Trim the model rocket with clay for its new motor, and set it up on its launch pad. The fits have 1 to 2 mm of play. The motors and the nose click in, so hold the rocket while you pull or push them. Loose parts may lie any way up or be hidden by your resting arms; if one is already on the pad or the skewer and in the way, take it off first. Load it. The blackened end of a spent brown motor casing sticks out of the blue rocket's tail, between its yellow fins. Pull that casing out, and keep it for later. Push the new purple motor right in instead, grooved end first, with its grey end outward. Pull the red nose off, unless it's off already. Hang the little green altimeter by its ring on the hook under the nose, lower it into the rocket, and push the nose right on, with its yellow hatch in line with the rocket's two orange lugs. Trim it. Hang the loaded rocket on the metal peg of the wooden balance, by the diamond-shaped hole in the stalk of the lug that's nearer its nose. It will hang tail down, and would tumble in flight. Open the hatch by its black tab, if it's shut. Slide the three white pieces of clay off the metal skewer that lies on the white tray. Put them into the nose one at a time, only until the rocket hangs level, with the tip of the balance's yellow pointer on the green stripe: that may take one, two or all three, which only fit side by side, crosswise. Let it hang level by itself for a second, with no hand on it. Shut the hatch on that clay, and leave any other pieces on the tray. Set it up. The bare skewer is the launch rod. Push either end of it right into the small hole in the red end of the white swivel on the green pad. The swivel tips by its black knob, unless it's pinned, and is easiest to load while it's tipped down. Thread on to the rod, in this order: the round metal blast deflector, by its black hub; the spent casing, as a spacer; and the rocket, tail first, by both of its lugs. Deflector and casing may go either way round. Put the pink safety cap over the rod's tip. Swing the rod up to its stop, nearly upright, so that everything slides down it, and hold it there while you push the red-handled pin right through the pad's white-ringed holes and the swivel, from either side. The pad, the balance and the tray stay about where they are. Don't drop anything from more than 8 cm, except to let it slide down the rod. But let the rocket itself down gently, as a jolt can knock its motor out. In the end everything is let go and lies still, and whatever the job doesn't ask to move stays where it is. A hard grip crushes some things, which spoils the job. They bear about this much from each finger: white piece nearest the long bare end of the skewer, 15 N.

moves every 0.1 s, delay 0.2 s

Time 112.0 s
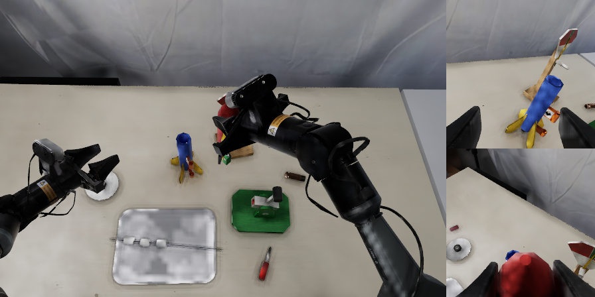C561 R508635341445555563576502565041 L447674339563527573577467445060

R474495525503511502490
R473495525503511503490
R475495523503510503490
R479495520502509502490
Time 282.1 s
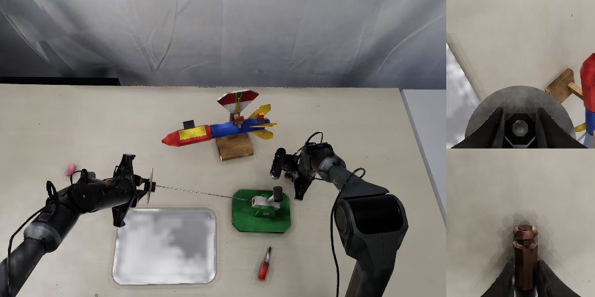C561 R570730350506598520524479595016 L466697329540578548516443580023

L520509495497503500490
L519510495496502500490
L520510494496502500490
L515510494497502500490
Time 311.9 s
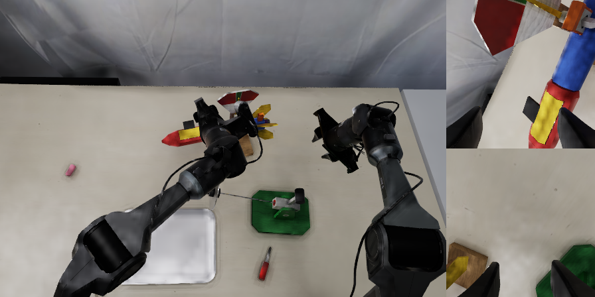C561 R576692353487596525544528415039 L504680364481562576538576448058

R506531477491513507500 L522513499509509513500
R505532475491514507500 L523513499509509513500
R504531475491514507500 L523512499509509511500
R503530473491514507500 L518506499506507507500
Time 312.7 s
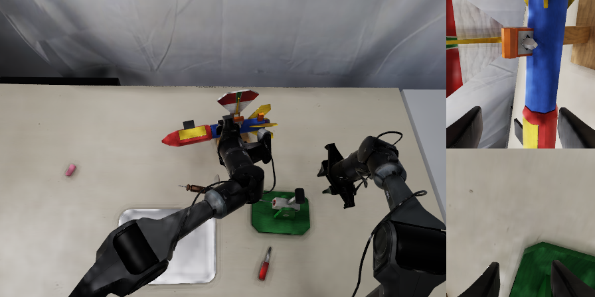C561 R582713335481598509515512402039 L512689364478550584511587452058

R499524471491513505500 L505493500503502498500
R498515482494509504500 L504495500
R496514487495507503500 L503496500
R494515489496506503500 L502495499
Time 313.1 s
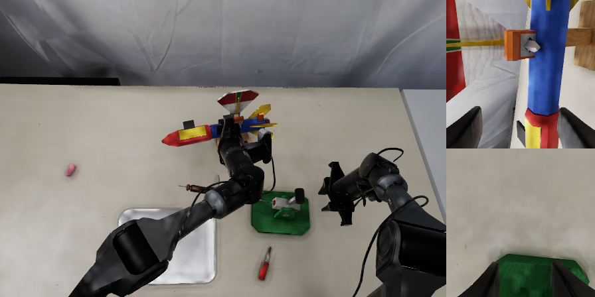C561 R583720326478598503502504400039 L513689364479548585511588453058

R494517488496506503500 L501495499
R494516489496506503500 L501497499
R494515493496504503500 L500499500
R494514496497503502500
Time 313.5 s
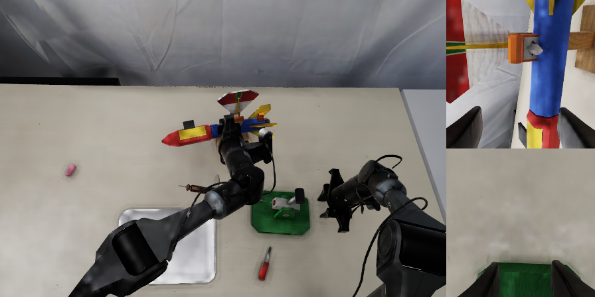C561 R582723324477597503498502400039 L513688364480547586511588454058

R493513497497502502500
R492513497498502502500
R492513497498501502500
R492512497498501502500
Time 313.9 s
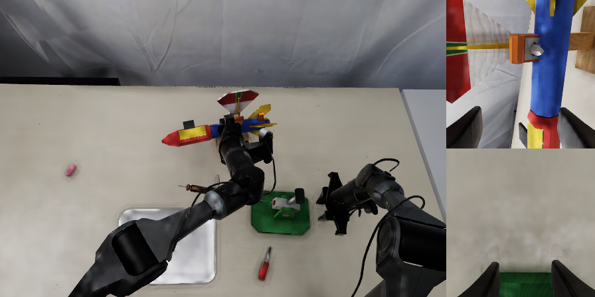C561 R582726323477597502495501400039 L513688364480547586511588454058

R493509496498500502500
R493507496498500502500
R494505496497500502500
R494505496497500502500
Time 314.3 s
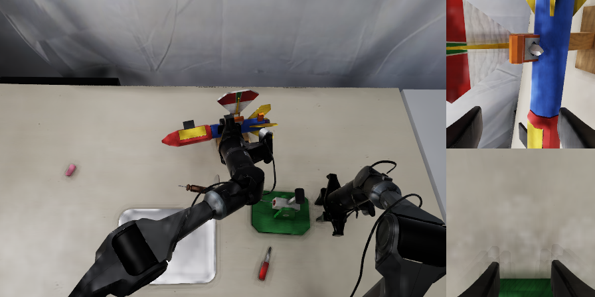C561 R581728323477597503494502400039 L513688364480547586511588454058

R494504496497500502500
R495504497
R496503498
R497502499
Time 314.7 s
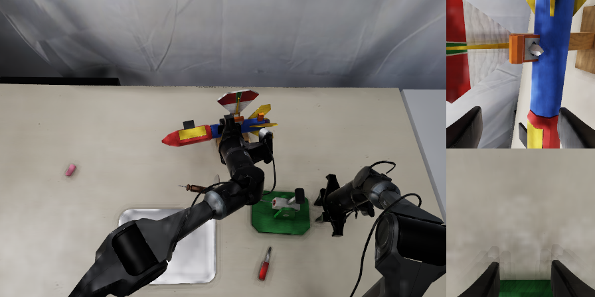C561 R581729323476597502494501400039 L513688364480547586511588454058

R498501499
hold
hold
hold
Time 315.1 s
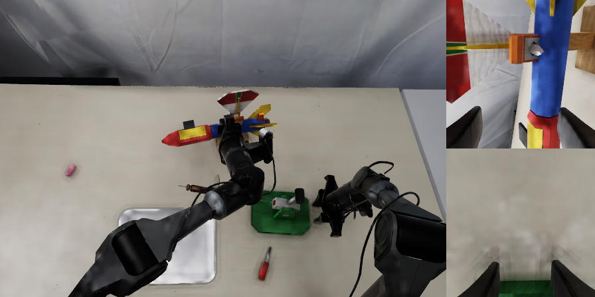C561 R580730323476597501494500400039 L513688364480547586511588454058

R495501499
R490503500
R487503500
R486503500
R487502501
R487501502
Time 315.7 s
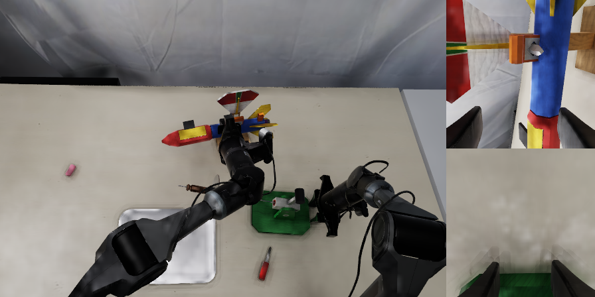C561 R576730323475597500496499400039 L513688364480547586511588454058

R484501502501499500500 L500504500
R481501501 L500509500
R479500500 L501512500
R478500499 L501514500
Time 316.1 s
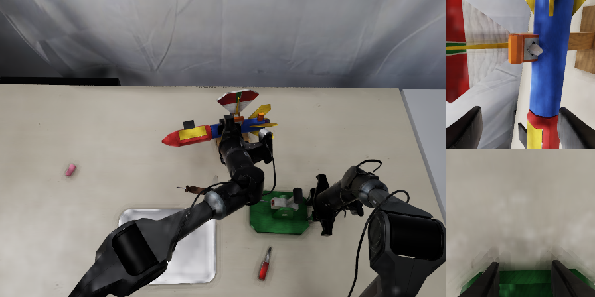C561 R574730324477597502495501400039 L513689364481548586512588454058

R478500499499499501500 L501515501
R479501498 L501516500
R481501498 L501516500
R483501498 L501516500
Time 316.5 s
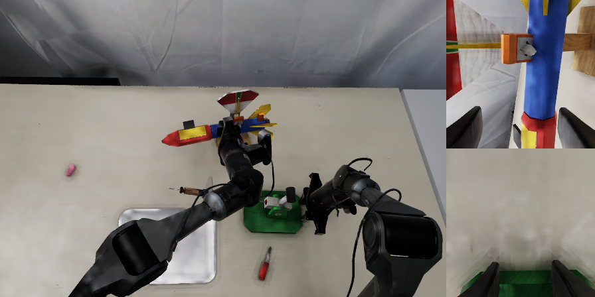C561 R570730325477597502496501400039 L513691364481547586512588455058

R484500498 L501515500499500502500
R483501499 L501515500
R485501499 L501513500
R488500499 L501510499
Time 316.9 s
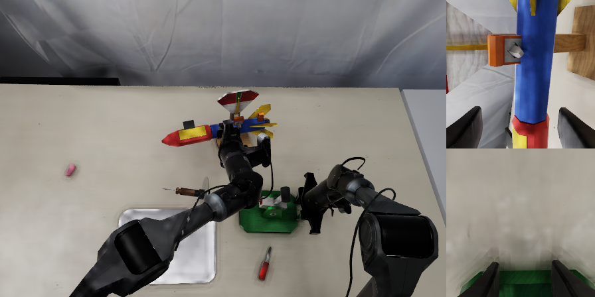C561 R567730325477597501496501400039 L513694364481547586512588454058

R491500499 L501508499
R491500499 L501507499
R492500498 L501507499
R492500499 L501507499
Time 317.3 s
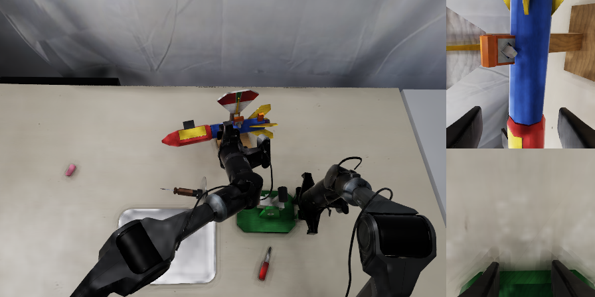C561 R566730325477597501496501400039 L513695364481547586512588454058

R493500499 L501506500
R494500499 L501504500
R494500499
R495500499
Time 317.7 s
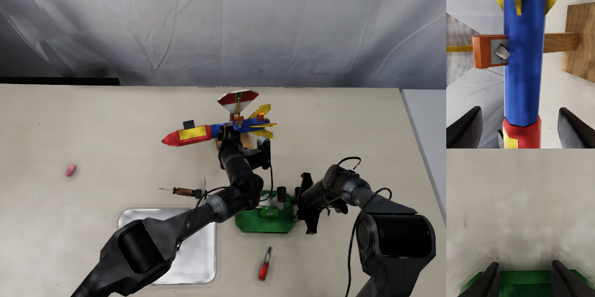C561 R565730325477597501496500400039 L514697364480548586511588454058

R496500499
R497501499
R498501499
hold
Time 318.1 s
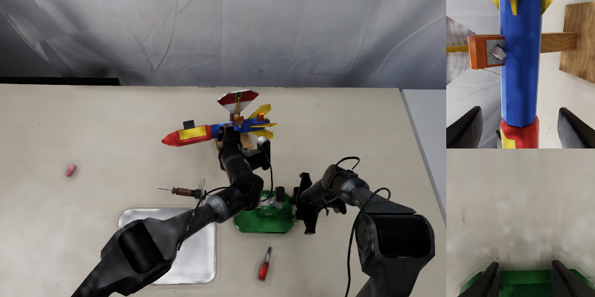C561 R564730325476597501496500400039 L514697364480548586511588453058

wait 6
R497500499 L498505508
R495500499 L497509515500499501500
R495500499 L497509515
R497500500 L495508516500499502500
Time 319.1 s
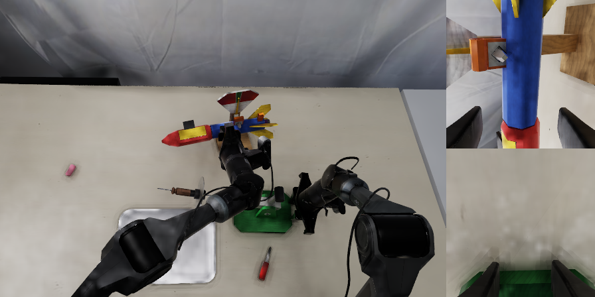C561 R563730325476597501496500400039 L515698365481548586511588454058

L494507516
L495506515
L496505512
L496504511
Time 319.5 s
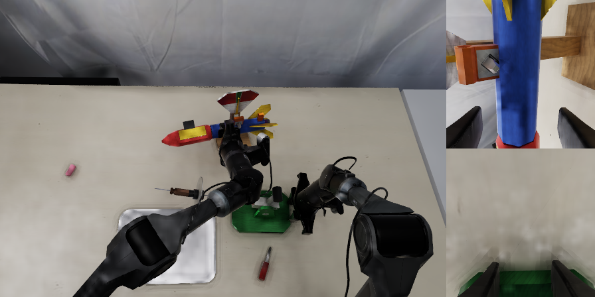C561 R562730324476597501496500400039 L513700370479547586510588454058

L497503510
L497503511
L496504511
L496503509501500500500
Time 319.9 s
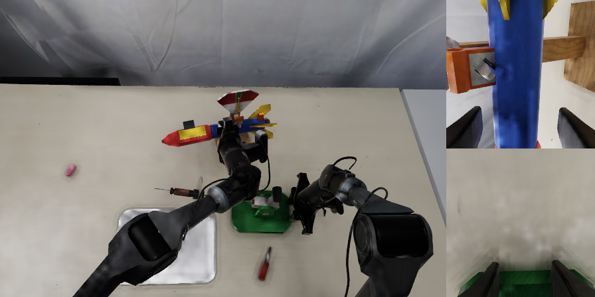C561 R562730324476597501496500400039 L513702372479547586510588454058

L497502506
L498501504
L498500503
L498500503
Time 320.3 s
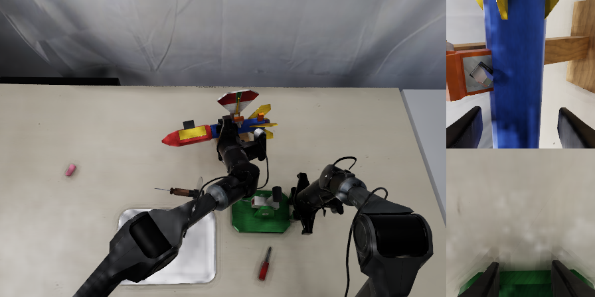C561 R562730324476597501496500400039 L512703374479547586509588454058

L498500503500500499460
L498500503500500500460
L498500502500500500460
L498501501500499500463
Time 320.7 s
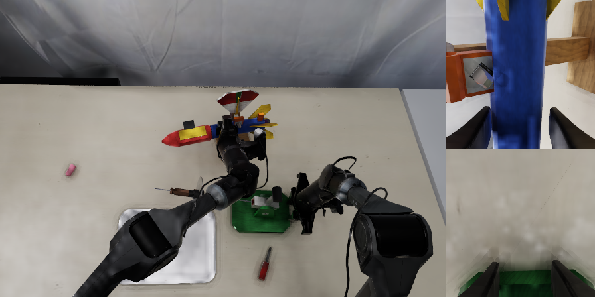C561 R562730324476597501496500400039 L512703374480547586509588454039

L498501501500499500463
L498500501500499500463
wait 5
L500500496
L501500491
L502501485
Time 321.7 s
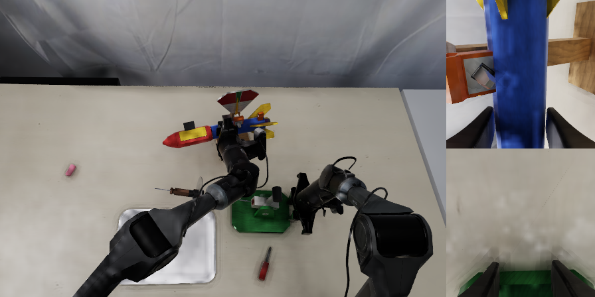C561 R562730324476597501496500400039 L512703374479547586509588454039

L503500480
L504495473
L504490470
L498473474499500502490
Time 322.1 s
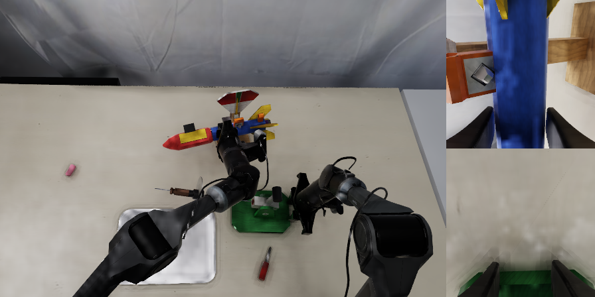C561 R562730324476597501496500400039 L513703371480546586510589455039

L492455480498500502490
L477444480496501502490
L462441477495502504490
L455448478495501504490
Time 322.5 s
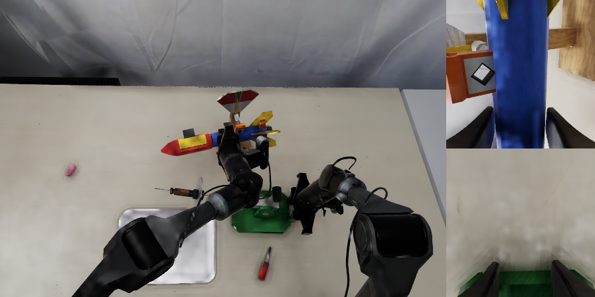C561 R562730324476597501496500400039 L511696364479550584506587450039

L457461478495501504490
L463472477495502504490
L475482481496502503490
L476483480496503502490
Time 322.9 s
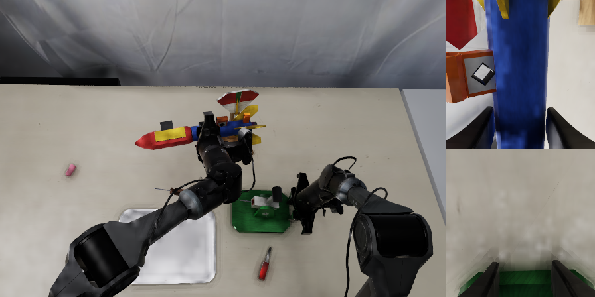C561 R562730324476597501496500400039 L497681358477553581503584446039

L473482477496503502490
L469481474495504502490
L477484480497504501490
L477487479497504501490
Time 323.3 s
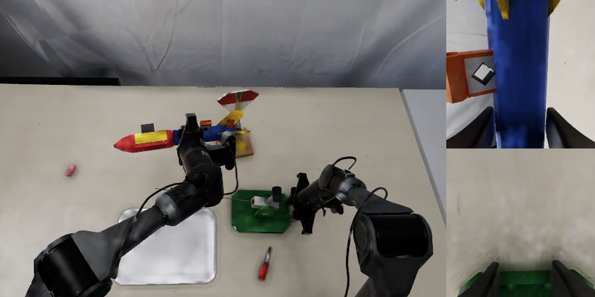C561 R562730324476597501496500400040 L486676352475557579499581441039

L475489476497504501490
L471489472496505502490
L478490478497504501490
L478492477497505501490
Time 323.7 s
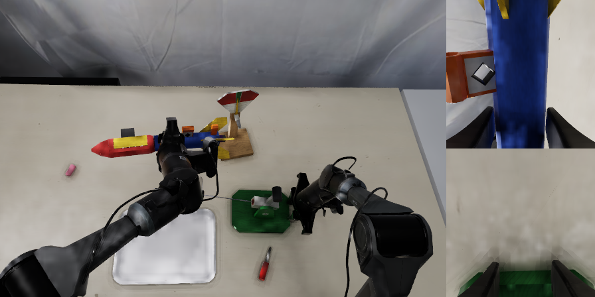C561 R562730324476597501496500400040 L476673345475560576496578438039

L476495474496505501490
L472496470496505501490
L479497477497505500490
L479499477497505500490
